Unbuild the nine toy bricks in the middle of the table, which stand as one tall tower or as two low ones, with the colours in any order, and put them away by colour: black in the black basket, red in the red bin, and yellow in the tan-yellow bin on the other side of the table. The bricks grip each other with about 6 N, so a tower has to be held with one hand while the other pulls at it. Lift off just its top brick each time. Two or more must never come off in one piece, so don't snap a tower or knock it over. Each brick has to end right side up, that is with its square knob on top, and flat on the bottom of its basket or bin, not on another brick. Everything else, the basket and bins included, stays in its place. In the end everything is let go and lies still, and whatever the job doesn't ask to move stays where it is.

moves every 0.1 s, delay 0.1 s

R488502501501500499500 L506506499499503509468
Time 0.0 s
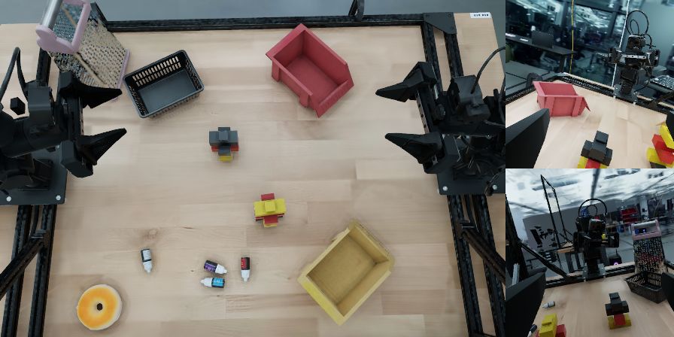C576 R547637307401484500496520598080 L441643311596496526525478406080

R475505503502500498500 L512513497499507518468
R465508505504500497500 L523519496499510529479
R473509503503500498500 L517513497500507521495
R466513503503500497500 L521514498499508524500
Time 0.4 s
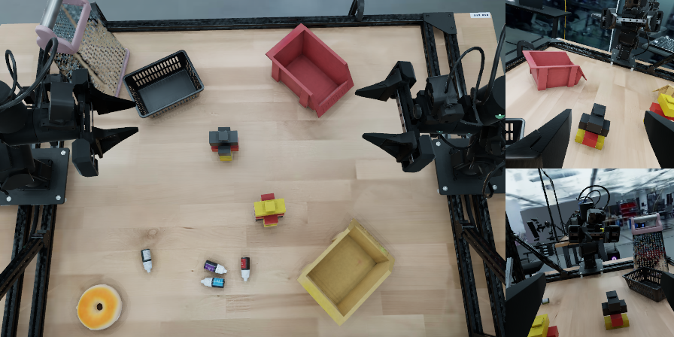C576 R537640308401488499497516599080 L447650310595527516521483404049

R453521505505500495500 L528520498499510533500
R444525507507500494500 L535521498500512541500
R444531506507500494500 L535523498501511543500
R446533506506500494500 L535520500501510542500
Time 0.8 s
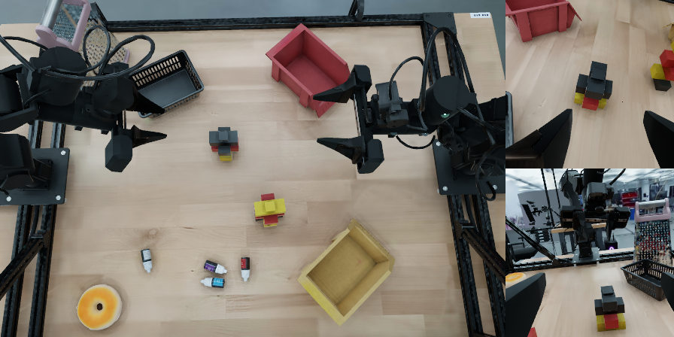C576 R517651310400498498498510599080 L459657309571571502514488402049

R451534505505500494500 L536519500502509541500
R454535505505500494500 L536519501503508541500
R461532504504500495500 L535518500504507535500
R468528503503500497500 L531517502504506530500
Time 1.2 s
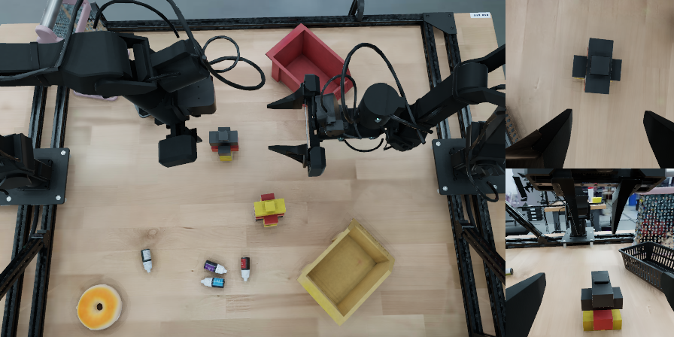C576 R499665311400507498498503600080 L473665310522597498508496400049

R477519502502500498500 L523515502503504522500
R483513502502501499500 L515513502502502516500
R491506501 L507507501501501508500
R497503500 L502501499
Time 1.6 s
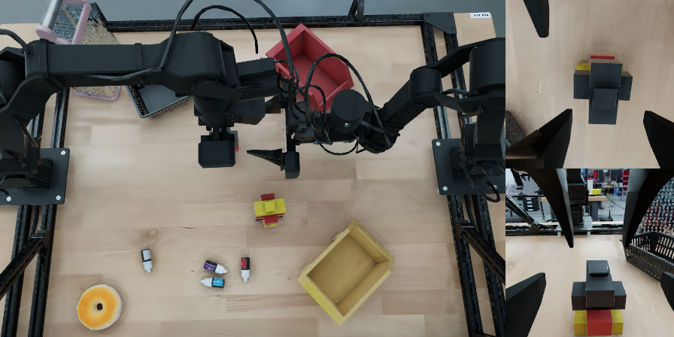C576 R492671312400509499499501600080 L480670311499600499504499400049

L500499500
hold
hold
hold
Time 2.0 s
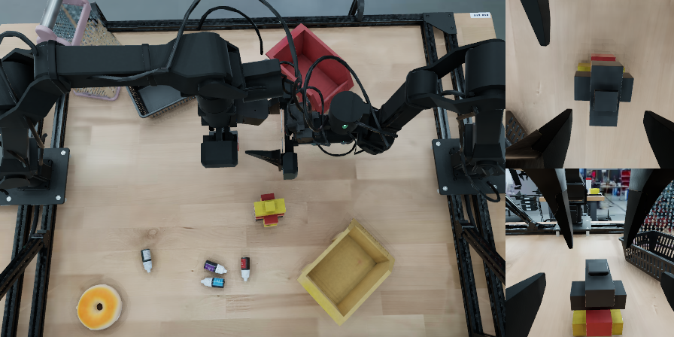C576 R492671312400509499499501600080 L480670311499600499504499400049

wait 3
R489510499500499500493 L500508500500500499492
R478521500500499500493 L501516500500501499492
R474525500501500500495 L500519500500501500495
R475526499 L501516500
R481521499 L500513500
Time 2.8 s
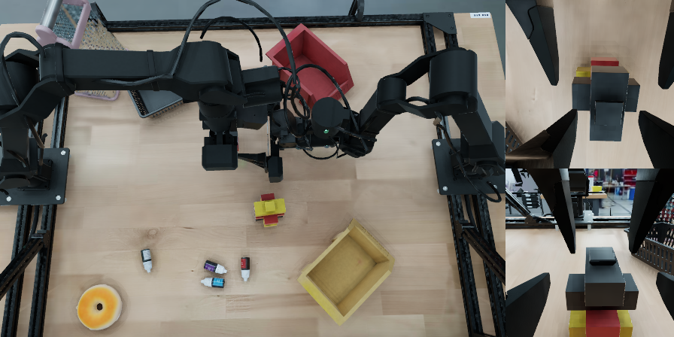C576 R482681311400509498498500600074 L480676311499600499503499400041

R487516500 L500510500
R494507501500500501472 L500506500500500500472
R497502501500500501472 L500502500500500500472
R499500500500500500483 L500501500500500500483
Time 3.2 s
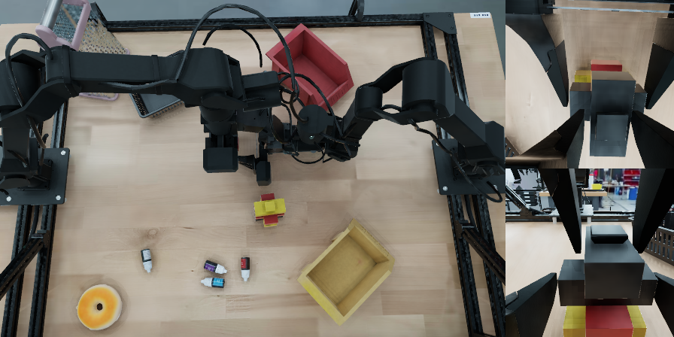C576 R479685311400509498498500600058 L480679311499600499503499400026

R499500500500500500489 L500501500500500500489
R500499500500500500489 L500501500500500500489
R500499500500500500489 L500502500500500500489
L500498500
L500495500
L500490500
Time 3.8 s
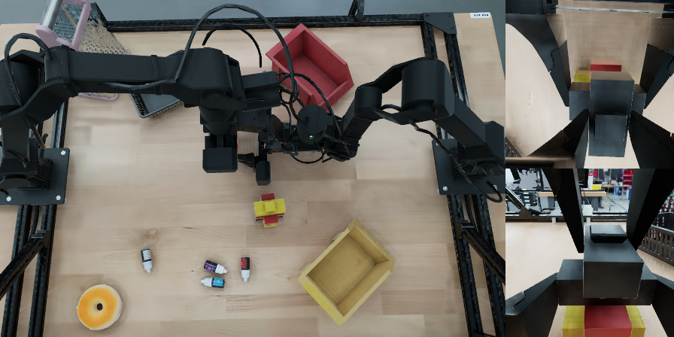C576 R479685311400509498498500600058 L480679311499600499503499400026

L500486500
L500480500
R500503500 L501475500
L500483500
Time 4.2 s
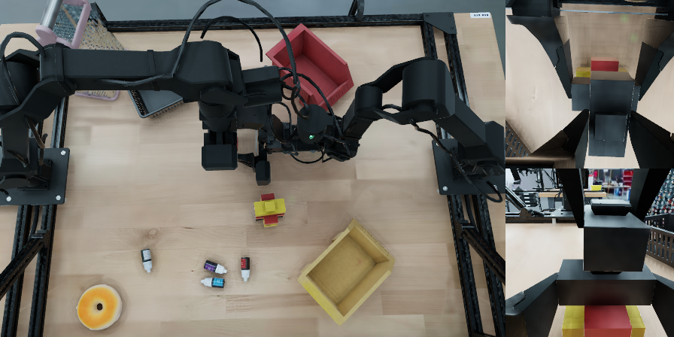C576 R479685311400509498498500600058 L480672311499600499503499400026

L500494500
hold
hold
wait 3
R500500500500500500523 L491497512500497500490
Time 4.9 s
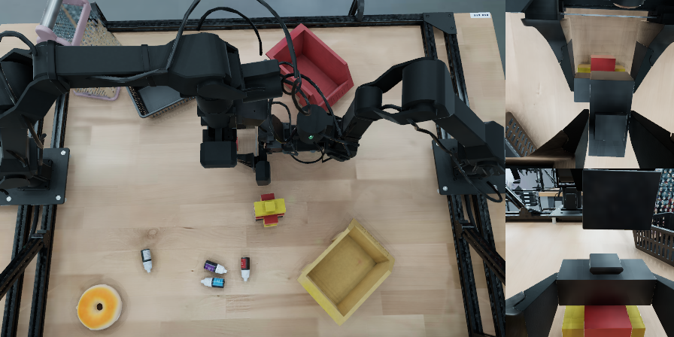C576 R479685311400509498498500600058 L480670311499600499503499400026

R500500500500500500523 L483494526500493500490
R500500500500500500518 L470498544500487500490
L463502553501483500490
R502503500500500498500 L458508559501480501490
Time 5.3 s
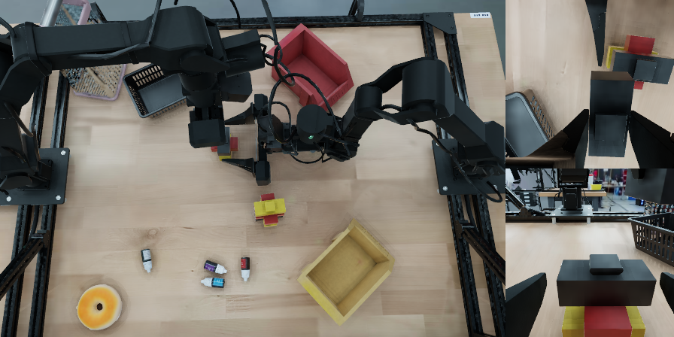C576 R479685311400509498498500600079 L469669326500600499519499402026

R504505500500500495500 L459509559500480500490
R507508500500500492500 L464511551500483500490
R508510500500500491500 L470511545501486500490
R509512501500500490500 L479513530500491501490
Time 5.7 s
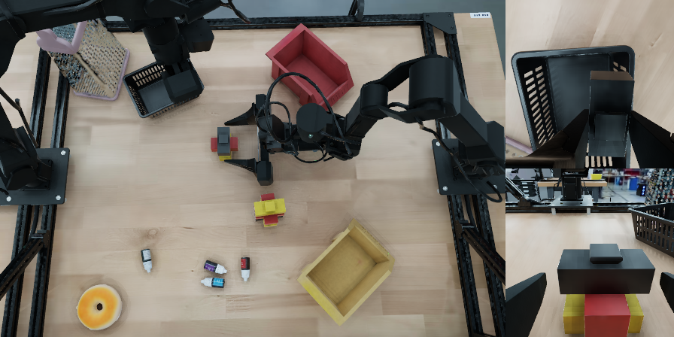C576 R481687311402518498498500600079 L454673346499600499542500409026

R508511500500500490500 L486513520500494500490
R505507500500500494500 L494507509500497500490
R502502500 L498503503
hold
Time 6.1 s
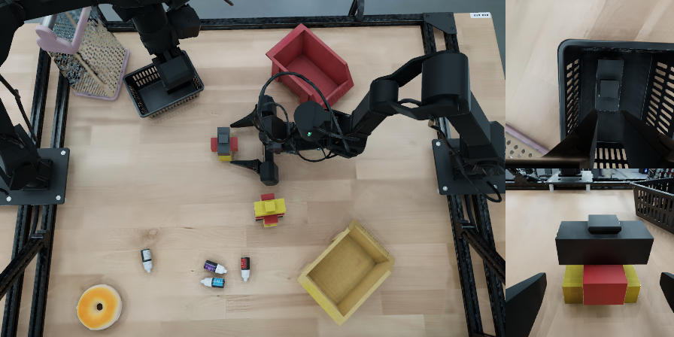C576 R483690311403526498498500600079 L451676351499600500547500412015

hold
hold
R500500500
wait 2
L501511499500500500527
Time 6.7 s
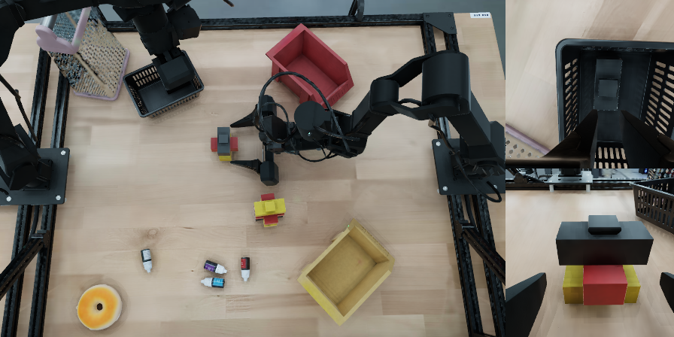C576 R483690311403526498498500600079 L451676351499600500547500412015

L502521497500501499527
L501527497500501500518
L501528498
L501524499
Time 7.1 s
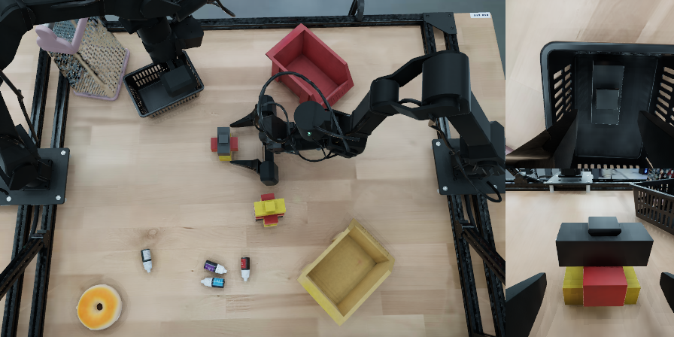C576 R483690311403526498498500600079 L451686350499600500546500411041

L500519500
L500513500
L500511500
L500507500500500500473
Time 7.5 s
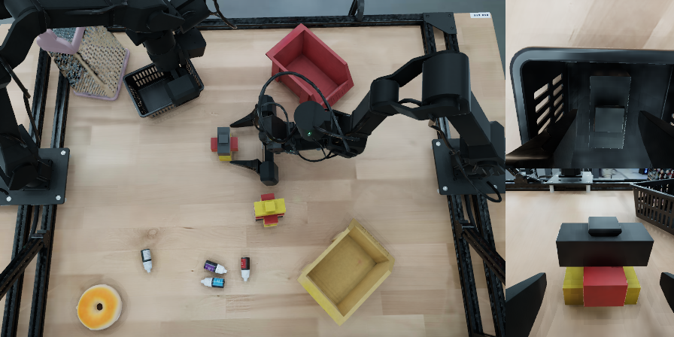C576 R483690311403526498498500600079 L451692350499600500546500411041

L500503500500500499473
L500501500500500500482
L500501500500500500489
L501501501500500500489
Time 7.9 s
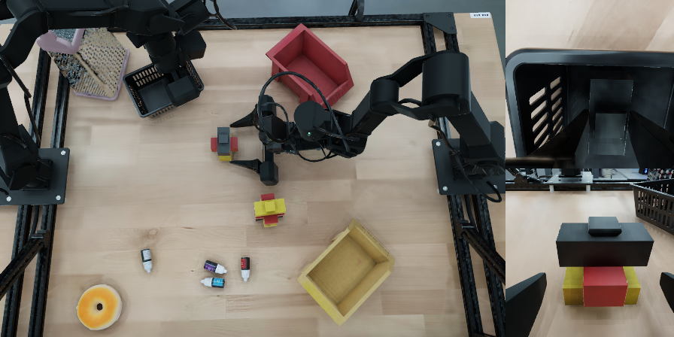C576 R483690311403526498498500600079 L451693350500600500546500411026

L499501500499500500489
L500496500
L500491500
L500483500
L500478500
L500477500
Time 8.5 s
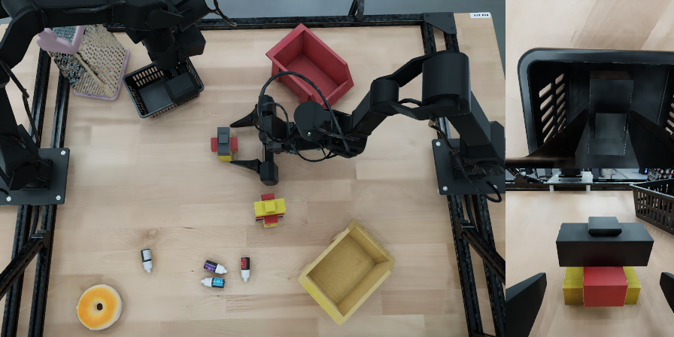C576 R483690311403526498498500600079 L451688350500600499547499412026

L500479500
L500488500
L501496501
hold
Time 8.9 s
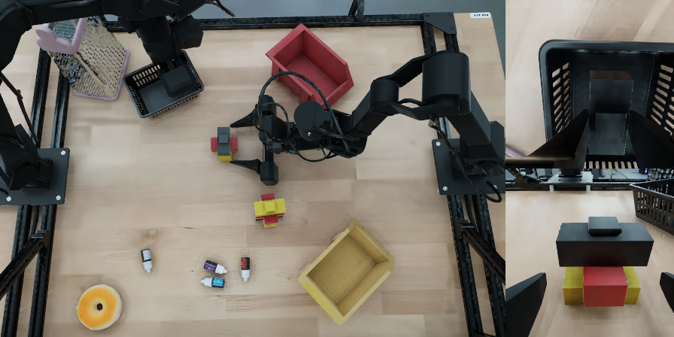C576 R483690311403526498498500600079 L451683350500600499547499412026

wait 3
L498506502501501500490
L496513506
R500500500500499501460 L496518504
R500501500500500501460 L499518502
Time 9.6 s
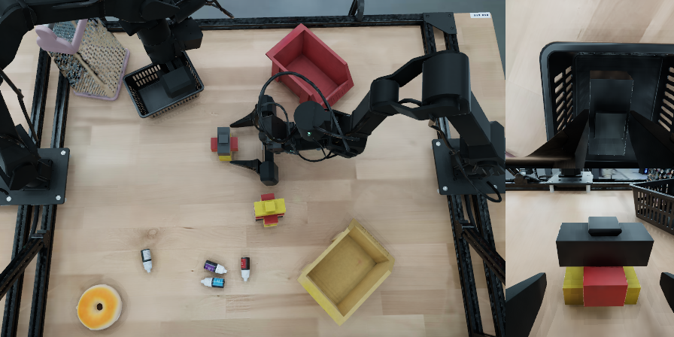C576 R483690311403526498498500600068 L450687351500600500546500411026

R500500500500500500460 L500515500
R500501499500500500466 L500512500
R500500500500500500478 L500507500
R500500500500500500489 L500504500
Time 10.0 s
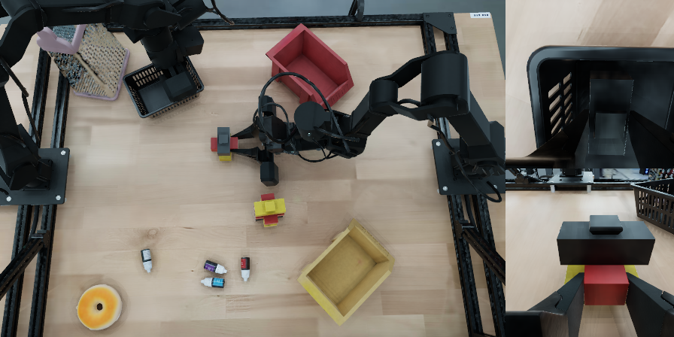C576 R483690311403526498498500600026 L450691351500600500546500411026

R501501500500500500489 L499502500500500501514
R500500500500500500489 L499501500500500501506
hold
hold
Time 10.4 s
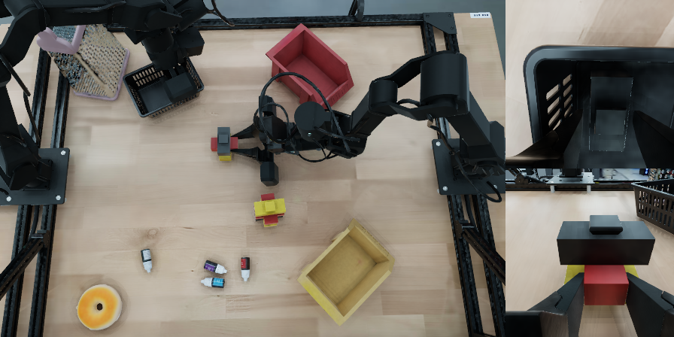C576 R483690311403526498498500600026 L450692351500600500546500411032

hold
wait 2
L500487499
L500473499
L502461496501502500500
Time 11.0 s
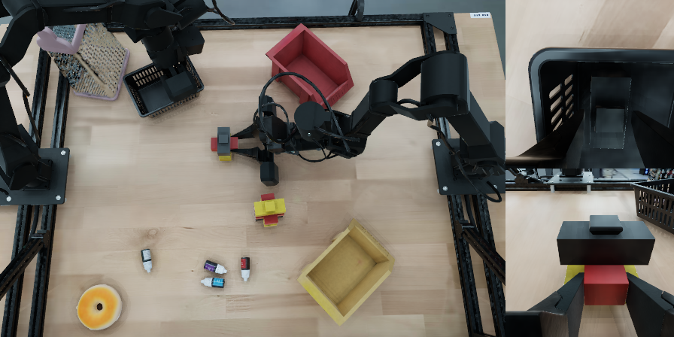C576 R483690311403526498498500600026 L450687351499600500546500411032

L504458493501503499500
L516465477500508499540
L527472461500512499540
L534483449500515499536
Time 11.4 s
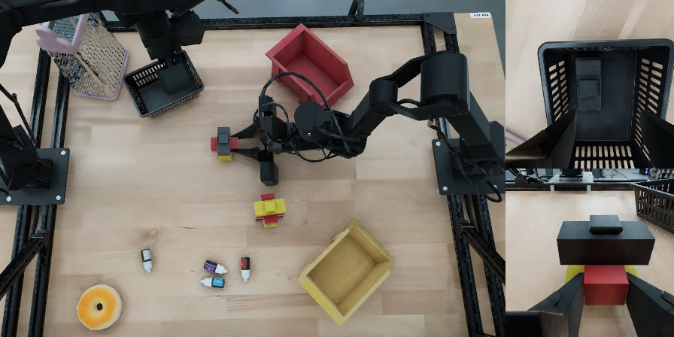C576 R483690311403526498498500600026 L456673343499600501536501407062

L537490447500516498517
L537497447500516498507
L536500447499516498500
L530503456499512499500
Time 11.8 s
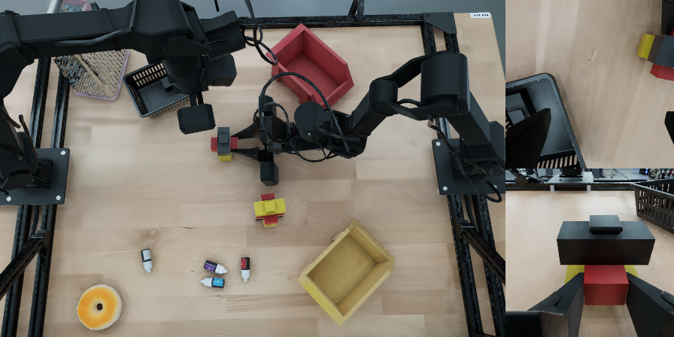C576 R483690311403526498498500600026 L471671323502600501514500401079

L526505463499510499500
L518507476500507499500
L513508483500505500500
L507505492
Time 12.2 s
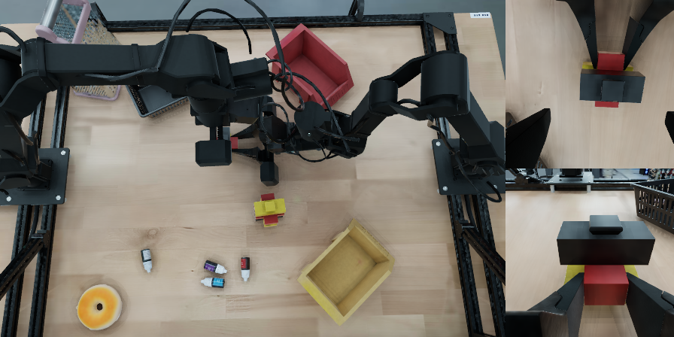C576 R483690311403526498498500600026 L479674312503600499503499400079

L502502497
hold
hold
hold
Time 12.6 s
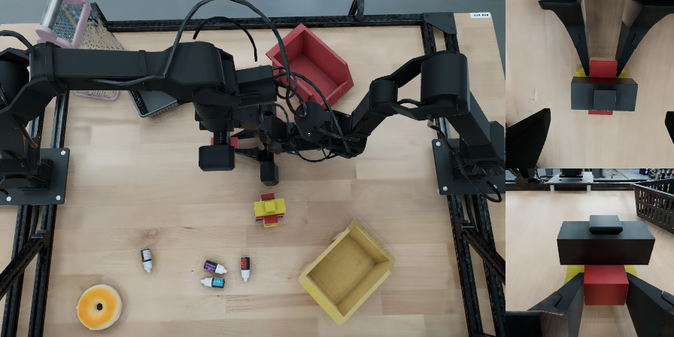C576 R483690311403526498498500600026 L480674311502600499502499400079

hold
L501512501500500499494
L501524501500500499494
L501526500
L501520500
L501510500500500500472
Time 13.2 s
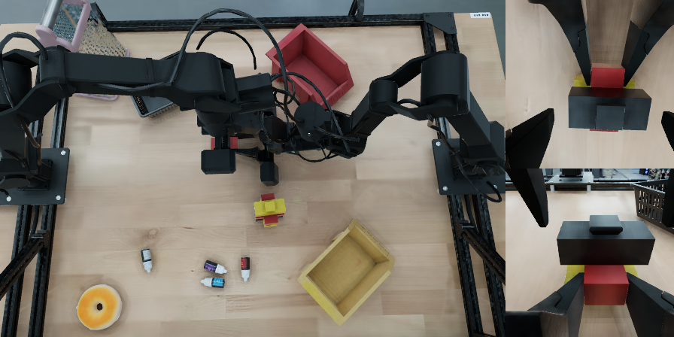C576 R483690311403526498498500600026 L480683311503600500503499400074

L500505500500500500472
L500502500500501500482
L499502500500500501489
L499502500500500501489
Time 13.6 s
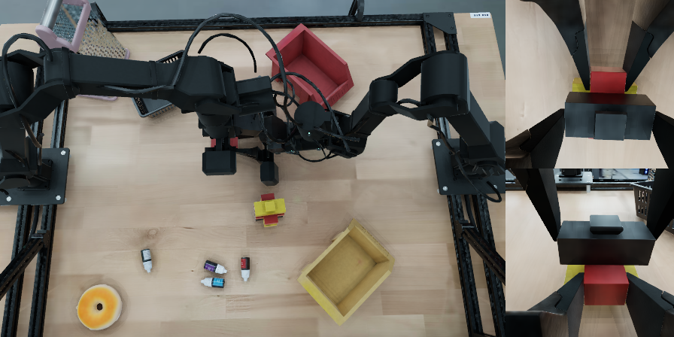C576 R483690311403526498498500600026 L480684311504600499502499400057

L500502500500500500489
L500499500
L499496499
L499491499
L500486500
L500479500
R502503500 L500475500
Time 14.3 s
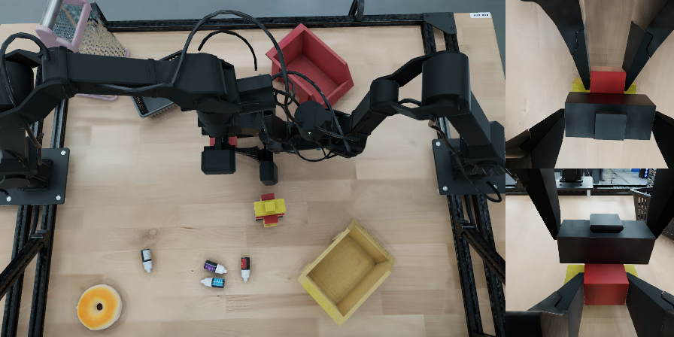C576 R483690311403525498498500600026 L480679311503600499503499400057

R501502500 L500484499
L500495500
hold
hold
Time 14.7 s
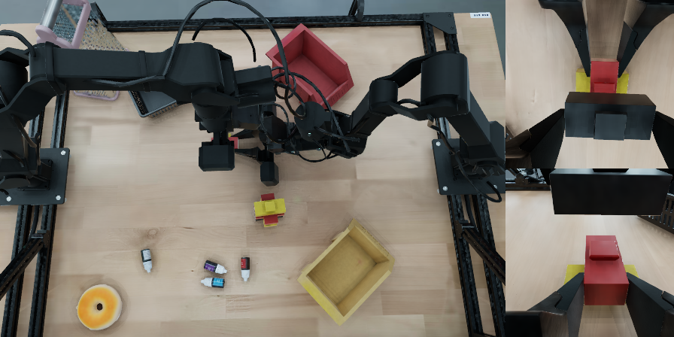C576 R483690311403526498498500600026 L480675311503600499503499400057

hold
R500499500500500500523 L488495509500497500490
R500499500500500500523 L475491519500494500490
R505497500500500500518 L458493533500488500490
R510494500 L447496540501484500490
